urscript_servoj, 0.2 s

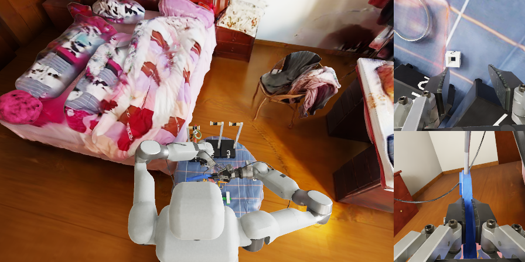R joints -8 21 -58 99 75 15 -64, 316 -61 286, -12 99 -7, 96 10 -26, 10. L joints -25 -81 87 -79 -2 12 55, 493 -52 69, 17 -6 -98, -49 86 -14, 43. Camera -100 -13 1442, 53 2 -84, 2 -100 -1
servoj([-0.1402, 0.3680, -1.0187, 1.7250, 1.3113, 0.2619, -1.1135]) # right
rq_move(230) # right
servoj([-0.4318, -1.4190, 1.5176, -1.3784, -0.0304, 0.2075, 0.9623]) # left
rq_move(147) # left

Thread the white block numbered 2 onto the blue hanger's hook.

rq_move(255) # right
servoj([-0.4119, -1.4476, 1.5019, -1.3407, 0.0089, 0.1964, 0.9895]) # left
rq_move(144) # left
